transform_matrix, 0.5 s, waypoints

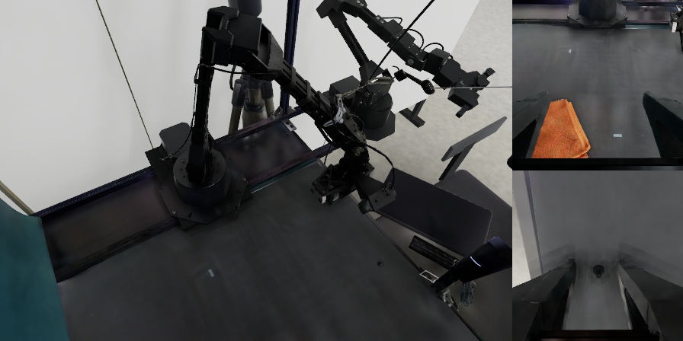R -275 -285 12, 0 0 -100, 100 0 0, 28. L 0 182 275, 0 -98 -20, -100 0 2, 66. Camera 122 -2 712, -30 -52 -80, -86 50 0
right matrix: 0.003 1.000 0.001 -0.275 1.000 -0.003 0.000 -0.285 0.000 0.001 -1.000 0.012; gripper: 0.028
left matrix: 0.021 -1.000 -0.002 0.000 -0.199 -0.002 -0.980 0.182 0.980 0.021 -0.199 0.275; gripper: 0.066

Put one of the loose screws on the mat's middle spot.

right matrix: 0.002 1.000 0.003 -0.274 1.000 -0.002 -0.006 -0.286 -0.006 0.003 -1.000 0.012; gripper: 0.006
left matrix: 0.021 -1.000 -0.002 0.000 -0.198 -0.002 -0.980 0.182 0.980 0.021 -0.198 0.275
